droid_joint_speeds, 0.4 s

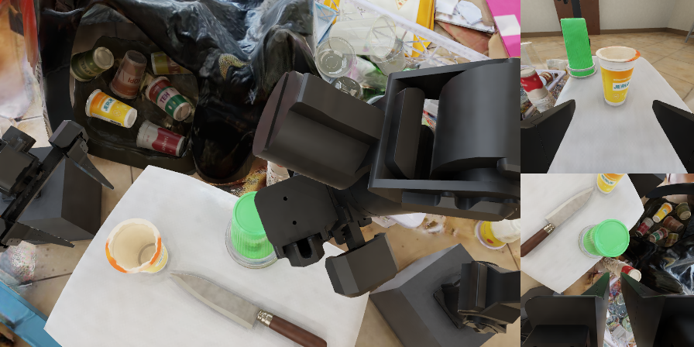R joints 42 86 100 -85 6 -40, 18 -89 453, 10 33 -94, 77 57 29, 12. L joints -33 3 15 -30 0 1, -44 183 344, -20 -93 -31, -98 21 -1, 86. Camera -119 -71 860, 35 8 -93, 26 -97 2

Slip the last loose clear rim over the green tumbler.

[-0.50, -0.05, -0.23, 0.11, -0.09, 0.65, 0.85, 0.00, 0.00, 0.00, 0.00, 0.00, 0.00, 0.00]
